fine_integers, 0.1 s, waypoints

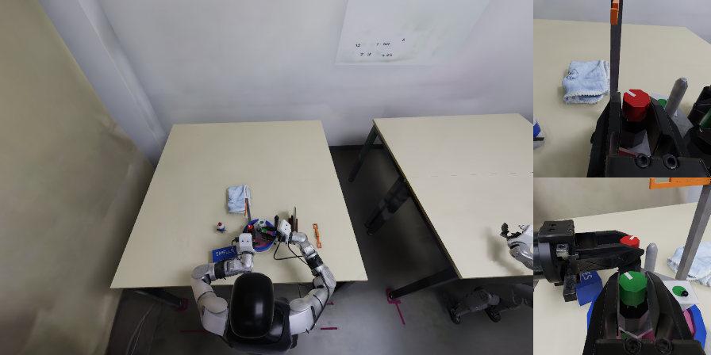R 334 -12 169, 29 95 -7, 96 -29 -1, 22. L 353 47 171, 100 -3 -9, -3 -100 -2, 21. Camera -65 -41 1072, 62 1 -79, 0 -100 -2
33367,-1180,16921,-14895,-10903,-13764,2199,35277,4656,17104,23161,-644,21142,2116

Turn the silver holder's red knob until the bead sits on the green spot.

33353,-1105,16953,-14881,-10930,-13749,0,35191,4591,17165,23184,-658,21461,0
